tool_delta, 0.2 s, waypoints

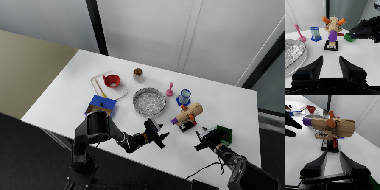R 299 821 351, -30 47 83, 87 -22 45, 35. L 110 845 368, 79 38 48, 53 -4 -85, 49. Camera 928, 0 82 58, 100 1 0

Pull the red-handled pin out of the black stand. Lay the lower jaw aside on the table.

R500500500500500500499 L506502516500505502501
